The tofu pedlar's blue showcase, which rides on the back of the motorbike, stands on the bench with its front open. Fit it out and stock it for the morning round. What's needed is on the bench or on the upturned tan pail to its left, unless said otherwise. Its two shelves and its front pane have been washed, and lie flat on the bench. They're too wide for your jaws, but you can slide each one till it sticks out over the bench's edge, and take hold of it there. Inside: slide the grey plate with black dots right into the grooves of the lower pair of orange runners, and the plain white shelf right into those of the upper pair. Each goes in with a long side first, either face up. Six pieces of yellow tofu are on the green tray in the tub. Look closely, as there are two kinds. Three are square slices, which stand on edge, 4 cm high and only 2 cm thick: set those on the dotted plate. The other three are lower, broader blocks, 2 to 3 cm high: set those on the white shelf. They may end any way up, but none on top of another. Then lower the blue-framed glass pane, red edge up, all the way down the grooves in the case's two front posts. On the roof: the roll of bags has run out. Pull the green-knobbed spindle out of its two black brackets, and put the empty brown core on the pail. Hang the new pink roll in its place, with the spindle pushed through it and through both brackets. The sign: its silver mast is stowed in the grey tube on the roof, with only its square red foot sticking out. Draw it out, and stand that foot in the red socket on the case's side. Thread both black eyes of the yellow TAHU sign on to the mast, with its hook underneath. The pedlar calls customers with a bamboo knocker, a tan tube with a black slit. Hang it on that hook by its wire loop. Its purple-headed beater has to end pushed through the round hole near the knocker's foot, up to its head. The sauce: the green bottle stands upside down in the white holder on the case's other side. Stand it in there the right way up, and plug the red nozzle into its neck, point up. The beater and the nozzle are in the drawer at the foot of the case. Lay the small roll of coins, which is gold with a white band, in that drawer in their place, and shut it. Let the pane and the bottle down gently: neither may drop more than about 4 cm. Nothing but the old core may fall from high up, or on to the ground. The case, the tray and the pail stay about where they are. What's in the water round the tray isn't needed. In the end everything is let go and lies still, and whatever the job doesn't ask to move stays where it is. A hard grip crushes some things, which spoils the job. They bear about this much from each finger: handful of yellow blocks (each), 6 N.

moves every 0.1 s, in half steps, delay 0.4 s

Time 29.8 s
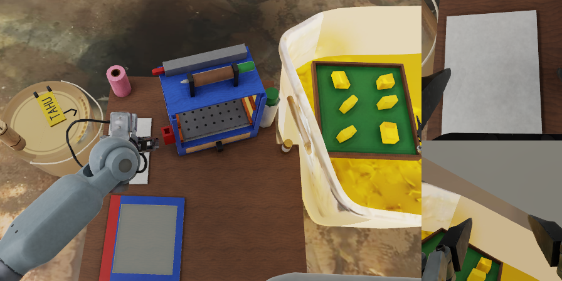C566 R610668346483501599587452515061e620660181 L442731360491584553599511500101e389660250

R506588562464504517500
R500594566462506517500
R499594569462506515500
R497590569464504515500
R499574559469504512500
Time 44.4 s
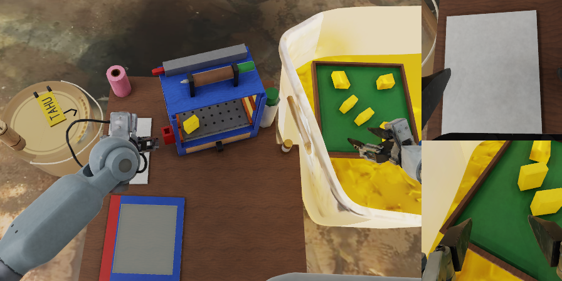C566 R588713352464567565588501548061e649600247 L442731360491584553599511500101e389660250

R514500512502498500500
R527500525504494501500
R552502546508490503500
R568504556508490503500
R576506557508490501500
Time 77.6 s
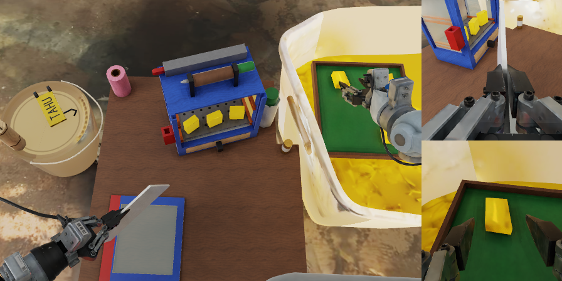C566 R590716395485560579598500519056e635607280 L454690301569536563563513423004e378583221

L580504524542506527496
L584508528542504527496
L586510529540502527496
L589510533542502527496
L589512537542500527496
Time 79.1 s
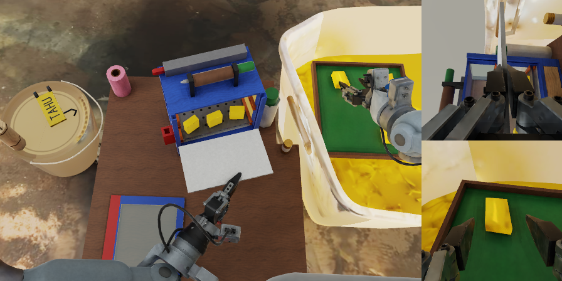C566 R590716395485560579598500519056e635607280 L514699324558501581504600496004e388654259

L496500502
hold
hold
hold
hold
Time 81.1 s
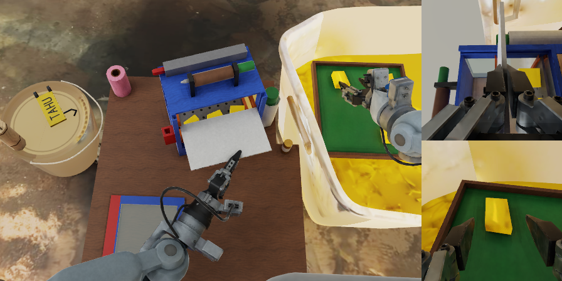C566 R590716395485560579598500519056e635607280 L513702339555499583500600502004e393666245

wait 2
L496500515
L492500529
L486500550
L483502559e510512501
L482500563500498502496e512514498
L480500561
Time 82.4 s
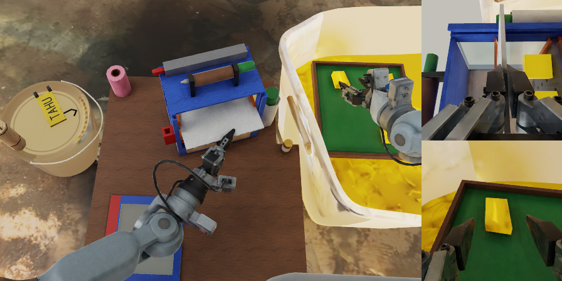C566 R590716395485560579598500519056e635607280 L509702354555499583500600501004e395669246

L490500535
L494500519
L497500508
hold
hold
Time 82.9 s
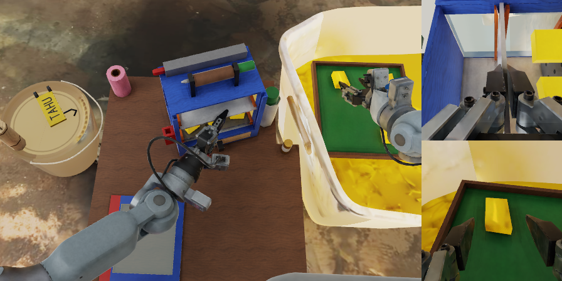C566 R590716395485560579598500519056e635607280 L506702367554499584500600501004e398671250

R499510508 L498500502500500500514
R496520517500502500500 L498500502500500500509
R491532525500504500500 L500500502500500500507
R490536530500506500500
R494538529500504500495 L506500481
R495536527500502500495 L509500463
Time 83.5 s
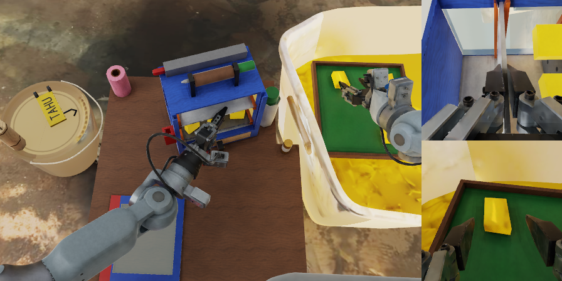C566 R590717396486560579598500518056e634608281 L505702368554499584499600501009e398671250

R499528520500500500495 L507496429
R498518514 L500492405
R501508508500500500495 L489492413490500487500
R499502504500500500495e487492512 L479494432481498476500e479482442
R498500502500500500495e487488512 L469496460476494469517e485488445
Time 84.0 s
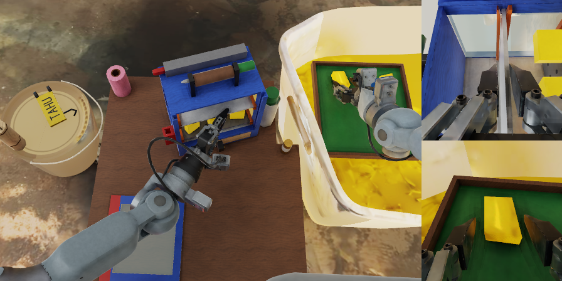C566 R588725402488560579599500515053e629614288 L506701364553499585499600502013e397670248

R498498502500498500495 L466498474471492463517
R500500500500500500495 L465502482471492461512
R500500500500500500495 L465500482471492459500
R500500500500500500495 L465502480469492460500
R498500500500500500495 L467500480471494461500
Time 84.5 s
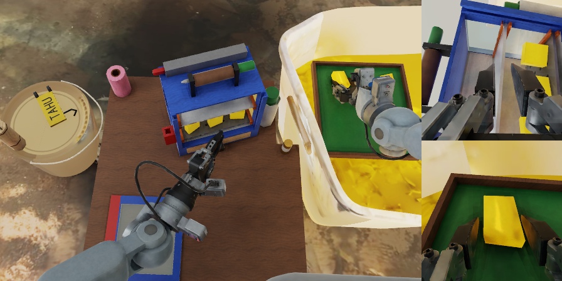C566 R588727403488560579599500515046e626614290 L501700349551502586518598488021e391666237

R498500500500500500495e489490509 L467500482471494461500
R498500500500500500495e489488511 L465502482469492462500
R500500500500498500495 L465500482471492461500e486472466
R502500500500500500495 L467500480471492461500e486470466
R504500499500500500495 L461504479471492461500
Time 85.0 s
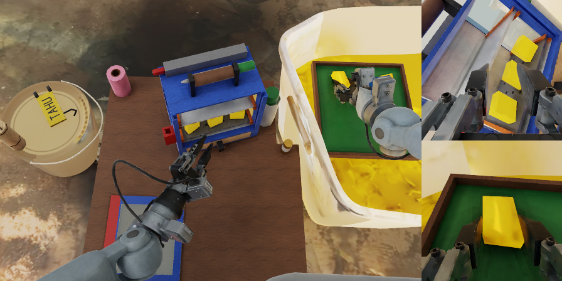C566 R588727403488560579599501515039e626614290 L493701344547508588552578465028e388661229

R500500500500500500495 L459504477471494461500
R500480498500500500495 L455510476471494461500
R499458496500500500495 L452510474471492461500
R501436494502500500495 L446514469473492461500
R501428492502500500495 L441516465473492459500e475432495
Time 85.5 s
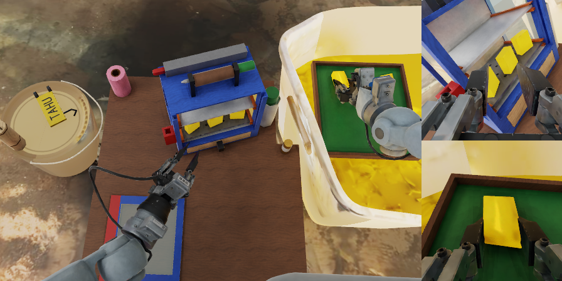C566 R588727403487560579599500515032e625612291 L485701340545516588578541453028e383653223

R499442494500500500495 L433526462473492459500e478428499
R498456496500500500495 L429528463473492461500
R500480498500500500495 L422532460473492461500
R500492498500500500509 L420532456475492461500e486434516
L413540451475492463500e491446507
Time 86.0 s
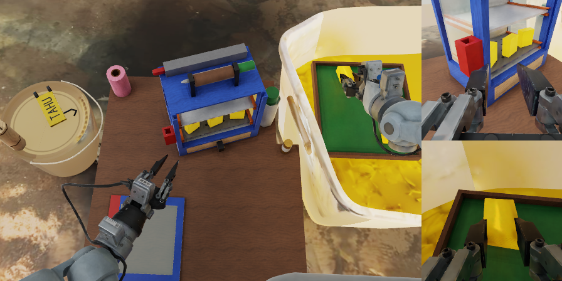C566 R589716402488560579599500515027e629605288 L472703333546520587589496454029e377637223

L407540449475490461500
L405542448475490461500
L404542446475492461500e504490455
L402544446475492461500e511508416
L393538451475486461500
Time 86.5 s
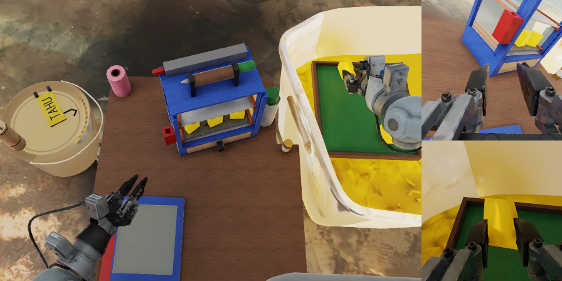C566 R588712401488560579599500515025e630602286 L452709324547521586581452467029e373621225

L395538453475488459500
L401538452477490459500e514518452
L399540452477488461500e515528456
L401540454477488459500
L422550458487492459500
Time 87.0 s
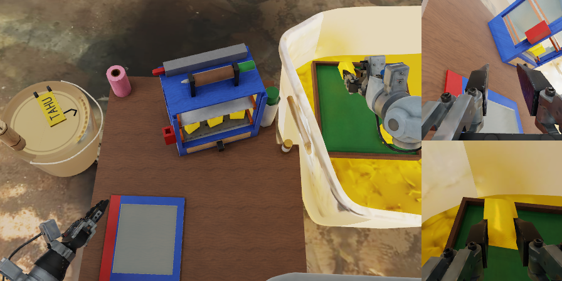C566 R588712401488560579599500515026e630602286 L429717311549522585557419488029e374620215

L439562461497492460500
L462566471506494465500
L471562479508496471500e564634482
L481544492508496481500e551598491
L479530497505494489500
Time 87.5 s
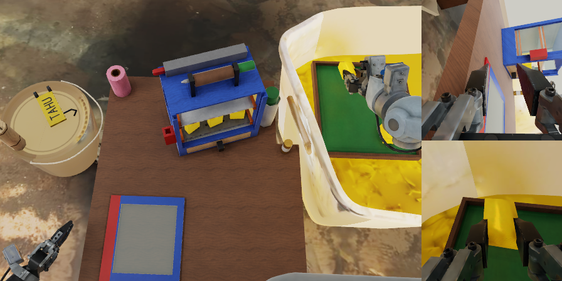C566 R588712401488560579599500515026e630602286 L409726300550516585521402505029e379630207

L490514499
L496508499
hold
hold
hold
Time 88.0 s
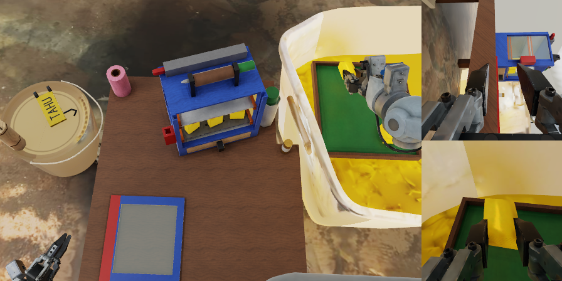C566 R588712401488560579599500515026e630602286 L404736296549501587501400500029e390654203

R496488488502498502500
R493476475502496502500
R485450449502492502500
R475430431504488501500
R466424422504488501500
R459430418502486502500
R446438422502486502500
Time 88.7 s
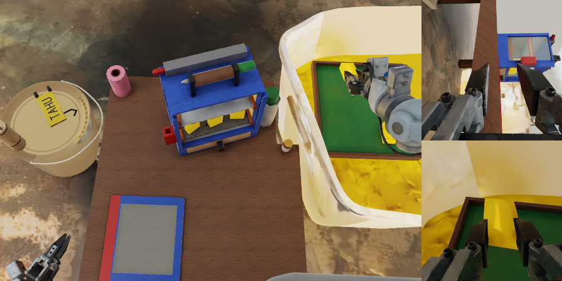C566 R588708397486559580599500517026e633600282 L403736296549501587501400500029e390655203

R440444423504488501500e532498431
R422458423504488501500e524506451
R414466426502488504500
R402472430502486504500
R403478432504488501500
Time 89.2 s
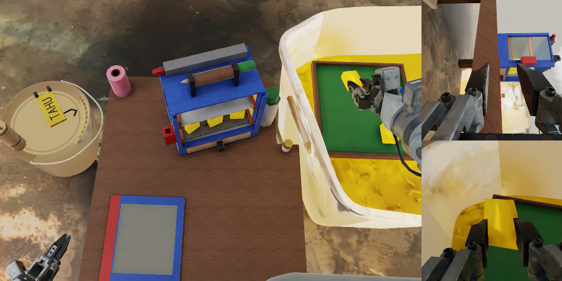C566 R580692379478556580596500527026e642592265 L403736296549501587501400500029e390655203

R399490434502488502500
R393498437500488502500
R392502447502490502500
R389508452502490502500e462520579
R386518458500492502500e449532593
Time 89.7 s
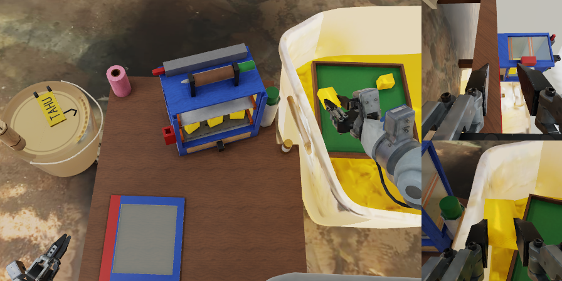C566 R560685362471553579594500535026e643593261 L403736296549501587501400500029e390655203

R385524464500492502500
R381526467500492502500
R383528471500494500500
R383524481
R382520489500496502500e407560576
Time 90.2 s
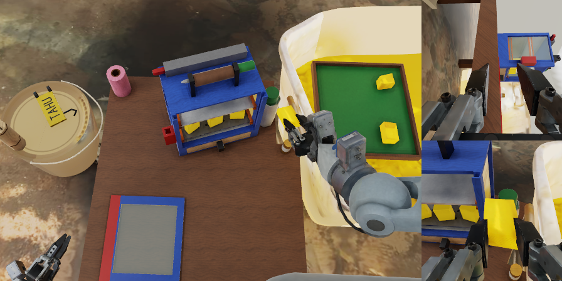C566 R535686351466551579592500540026e634596279 L403736296549501587501400500029e390655203

R381512501e407558564
R382508507
R396504523
R410506536
R437512556
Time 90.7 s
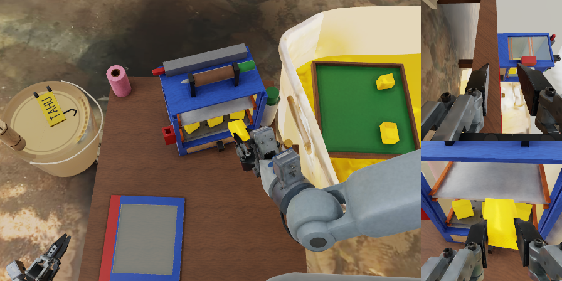C566 R507692346463551578590500543026e611606302 L403736296549501587501400500029e390655203

R448514569
R467518573
R472516566
R483516544
R489514528
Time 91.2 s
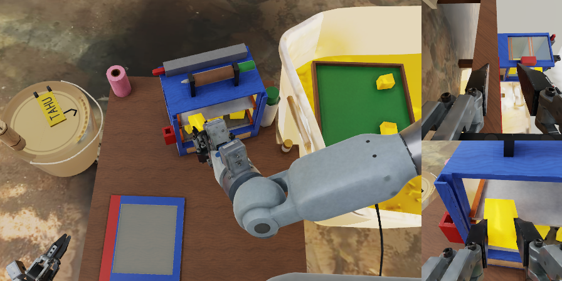C566 R485695354462551577590500544026e593614311 L403736296549501587501400500029e390655203

R493510509
R494504501
R494502499
R496502499
R496500499
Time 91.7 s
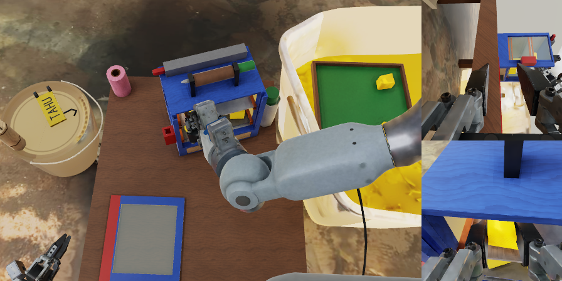C566 R481698366463551578590500543026e588616312 L403736296549501587501400500029e390655203

R496500499
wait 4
R498500500500500500514
R500500500500500500511
R500500500500500500507
hold
hold
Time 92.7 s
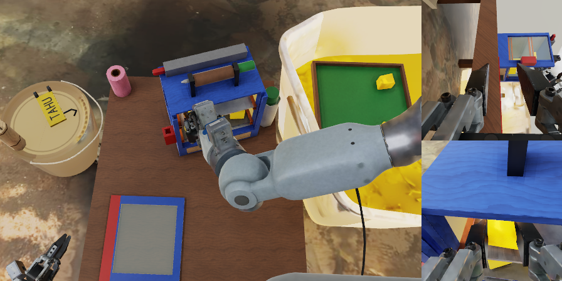C566 R480699366462551577590500544027e588617312 L403736296549501587501400500029e390655203

hold
R508492485
R516486470
R525472442
R530466422
R537462415
R546464418
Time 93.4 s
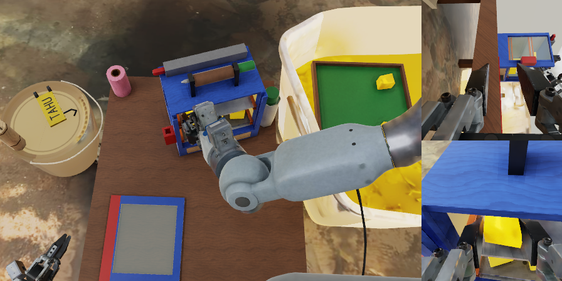C566 R481698364462551577590500544036e589616312 L403736296549501587501400500029e390655203

R574476446500498500530
R595490472500498500530
R617498497498502498522
R615496503498502498506
R619488513
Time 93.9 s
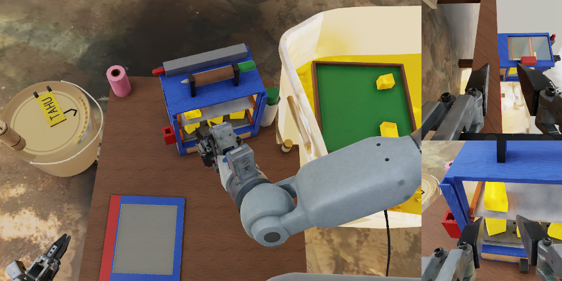C566 R491689347462550578590500544040e598611308 L403736296549501587501400500029e390655203

R619486517500504498500e612476397
R618482521498506498500e604482386
R616482522498506500500
R616482525500506500500
R618488527500506500500
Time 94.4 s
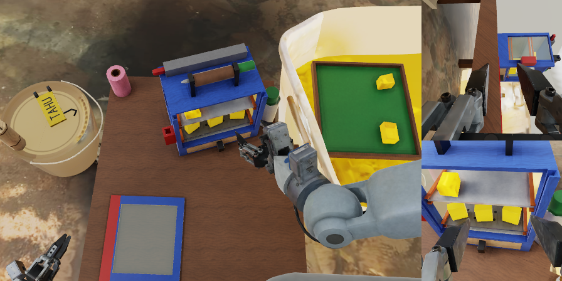C566 R518687347462551577590500544065e624603291 L403736296549501587501400500029e390655203

R619492531500508498500
R621496535498510498500
R617502535498508500500
R620506537500510500500
R622512537500510498500
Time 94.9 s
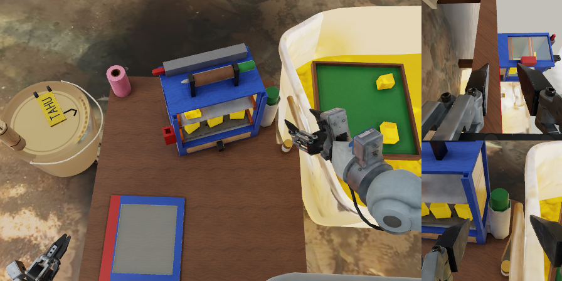C566 R546684353465552578591501541065e644600262 L403736296549501587501400500029e390655203

R620512537498510498500
R622512539498510498500
R620512539498510498500
R618516539498510498500
R616520540498510498500e501512492
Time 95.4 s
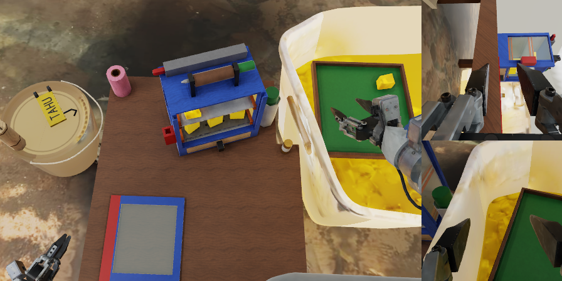C566 R573686360469554579593501536065e651603242 L403736296549501587501400500029e390655203

R605532545498510498500
R595542550498512498500
R576556557498510498500
R568566560496510497500
R556580561494512497500
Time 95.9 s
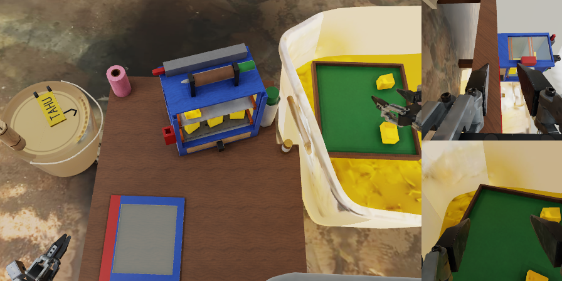C566 R600690370475556579596501529065e651606237 L403736296549501587501400500029e390655203

R549584564496512497500
R537574556498510496500
R532562546498508498500
R524540531
R517524520498504498500
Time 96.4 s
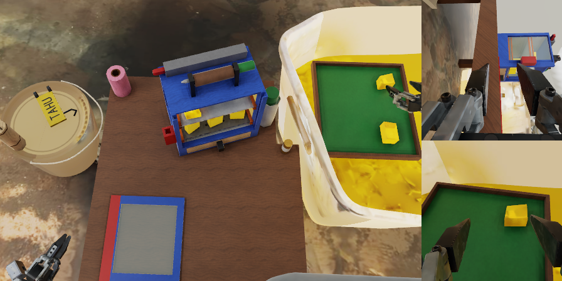C566 R616704385483558580598501520065e648605254 L403736296549501587501400500029e390655203

R509510511
R501502506
hold
hold
hold
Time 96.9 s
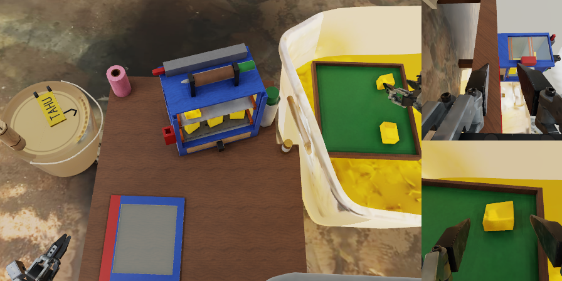C566 R621715393487560579599500515065e643608268 L403736296549501587501400500029e390655203

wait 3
R499510508
R498520514
R493532521
R493540525500502500500
R493540525500502500495
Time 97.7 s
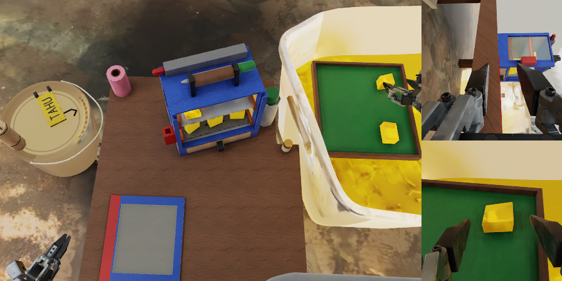C566 R622716394488560579599500515065e642609269 L403736296549501587501400500029e390655203

R497538525500500500495
R500528518502500500495
R502518512
R501510504500500500495e490498515
R500502502500500500495e491492511
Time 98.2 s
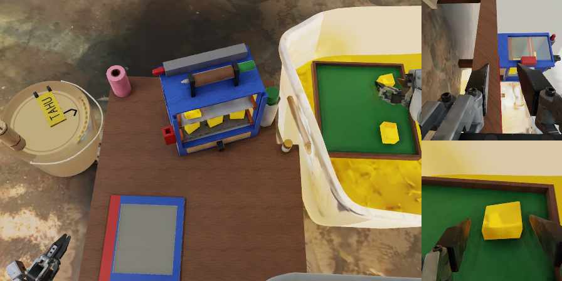C566 R620724400489560579599501514063e638614276 L403736296549501587501400500029e390655203

R500500500500498498495
R502500500500498500495
R500498500500498500495
R500500500500500500495
R500500498500500500495
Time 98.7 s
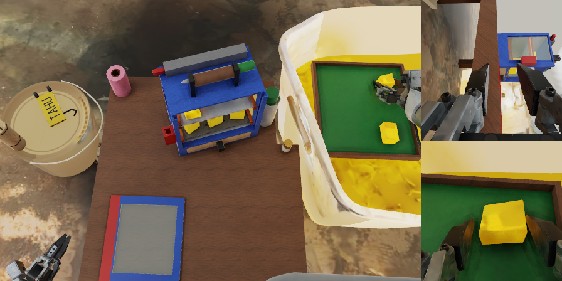C566 R620727402489559580599500513056e635616280 L403736296549501587501400500029e390655203

R500500498500500500495
R500500498500500500495
R502500500500500500495
R502500500500500500495
R502500500500500500495
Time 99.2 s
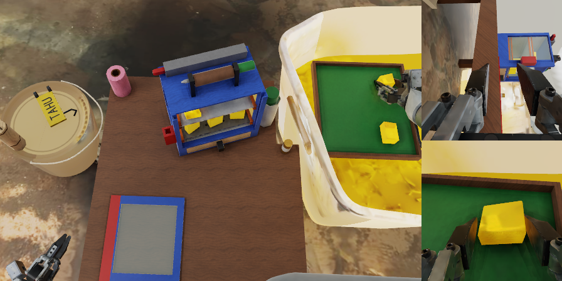C566 R620727402489559580599500514049e635616280 L403736296549501587501400500029e390655203

R502500500500500500495
R500500500500500500495
R500500500500500500495
R500500500500500500495
R500500500500500500495
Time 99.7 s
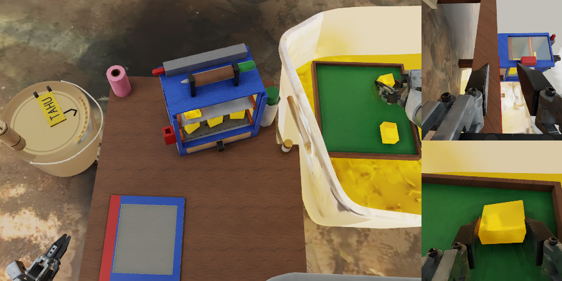C566 R620727402489559580599500514042e635616280 L403736296549501587501400500029e390655203

R500500500500500500495
R500500500500500500495
R500500500500500500495
R500500500500500500495
R500500500500500500509
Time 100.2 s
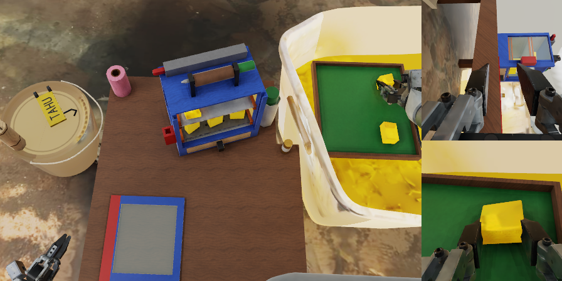C566 R620727402489559580599500514035e635616280 L403736296549501587501400500029e390655203

R500500500500500500495
R500500500500500500495
R500480498500500500495
R499460494500500500509
R501436494
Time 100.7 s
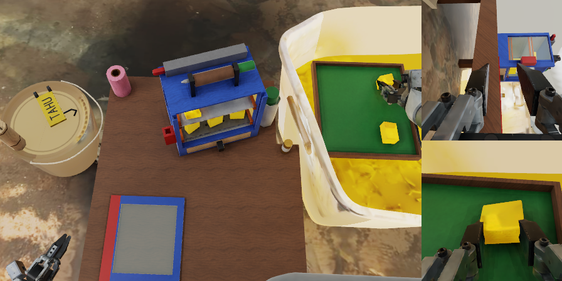C566 R620727402489559580599500514032e635615280 L403736296549501587501400500029e390655203

R497426494
R498438496
R494456499
R496480499
R498492500
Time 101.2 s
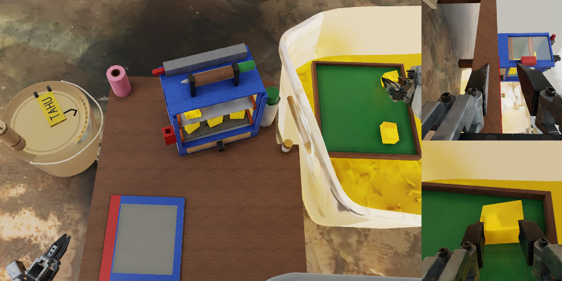C566 R621719400489560579599500514031e638611277 L403736296549501587501400500029e390655203

hold
hold
hold
R495486489
R489474475500496500500
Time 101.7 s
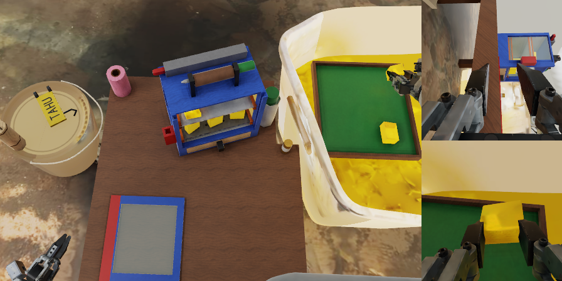C566 R620712400488559580599500514031e640606272 L403736296549501587501400500029e390655203

R472450453500492502500
R462434436500490502500
R449424430502490502500
R441426429502490502500
R429438434502490502500
R422446439502490502500
R406458445500490502500
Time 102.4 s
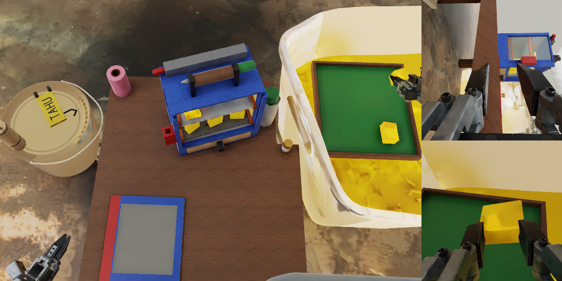C566 R616702389485560579598500519031e645602261 L403736296549501587501400500029e390655203

R399466450501492504500
R387476454500492502500
R385482454500492502500
R381482455500492502500e496502519
R383484454500492502500e495502527
